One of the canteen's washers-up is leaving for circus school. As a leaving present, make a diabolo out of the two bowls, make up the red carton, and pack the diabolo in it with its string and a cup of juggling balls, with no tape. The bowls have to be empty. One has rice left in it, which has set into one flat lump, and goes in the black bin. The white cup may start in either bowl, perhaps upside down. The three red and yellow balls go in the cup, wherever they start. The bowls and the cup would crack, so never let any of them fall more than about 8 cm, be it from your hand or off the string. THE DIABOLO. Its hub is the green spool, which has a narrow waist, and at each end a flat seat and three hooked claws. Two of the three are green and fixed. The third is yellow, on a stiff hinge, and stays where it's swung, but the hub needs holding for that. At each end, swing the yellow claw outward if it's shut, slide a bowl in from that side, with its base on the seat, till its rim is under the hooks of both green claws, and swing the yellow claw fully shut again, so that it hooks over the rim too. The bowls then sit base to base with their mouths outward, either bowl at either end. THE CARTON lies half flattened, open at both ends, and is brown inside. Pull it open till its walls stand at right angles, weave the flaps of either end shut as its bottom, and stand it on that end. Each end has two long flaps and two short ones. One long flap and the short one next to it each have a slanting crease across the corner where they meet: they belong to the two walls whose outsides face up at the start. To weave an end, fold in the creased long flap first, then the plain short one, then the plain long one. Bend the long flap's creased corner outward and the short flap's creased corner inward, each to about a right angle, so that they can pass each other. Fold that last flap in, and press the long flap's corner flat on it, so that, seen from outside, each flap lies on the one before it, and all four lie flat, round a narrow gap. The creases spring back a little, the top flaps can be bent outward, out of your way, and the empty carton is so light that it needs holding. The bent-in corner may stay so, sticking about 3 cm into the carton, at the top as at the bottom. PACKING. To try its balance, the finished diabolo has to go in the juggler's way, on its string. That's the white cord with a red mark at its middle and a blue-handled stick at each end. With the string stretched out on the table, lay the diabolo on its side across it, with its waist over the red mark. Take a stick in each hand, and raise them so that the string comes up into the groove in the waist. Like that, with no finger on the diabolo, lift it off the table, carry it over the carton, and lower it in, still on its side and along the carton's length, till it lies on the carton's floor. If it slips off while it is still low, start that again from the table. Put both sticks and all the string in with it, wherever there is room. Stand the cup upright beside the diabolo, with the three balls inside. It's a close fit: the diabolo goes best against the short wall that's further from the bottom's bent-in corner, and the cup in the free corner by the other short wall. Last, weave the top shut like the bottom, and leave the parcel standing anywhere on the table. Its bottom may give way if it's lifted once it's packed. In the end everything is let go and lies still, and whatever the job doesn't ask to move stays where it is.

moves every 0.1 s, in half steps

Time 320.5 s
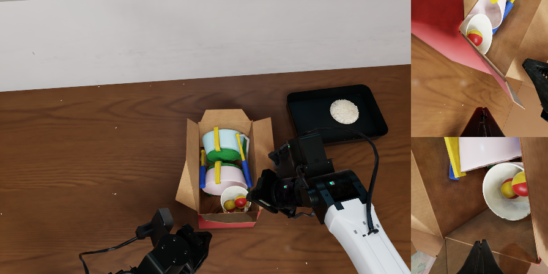C561 R521681310440578517572562468000 L503679292551562560540421547000

R499482492504500504500 L497504538500498500500
R499486494 L498498548
R501492494 L500482548
L506464549504506496500
L509452553508508495500
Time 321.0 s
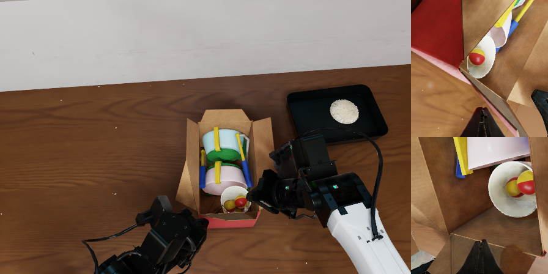C561 R521679310438577518571564469000 L501682301547565560539424552000

L509460553508508495500
L509466555508508495500
L514478549508506497500
L520488546508506497500
L527498530506506497500
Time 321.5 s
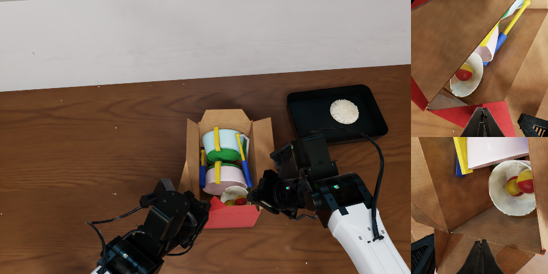C561 R521679309438577518570564469000 L503682310548563561539422550000

L533506517504506496500
L526500506504506498500
L516498501
L490474503
L469452509
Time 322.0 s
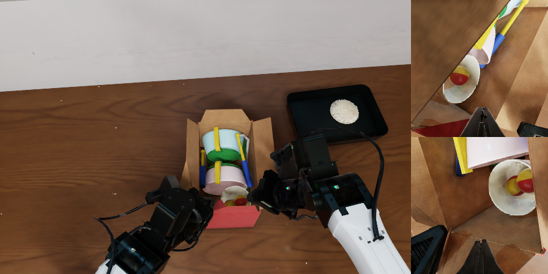C561 R521679309438577518570564469000 L505684312549562561538422549000

L471452510
L469420509506506497500
L466404501506508499500
R507474515 L461402491504508502500
R516450527 L466406481502508504500
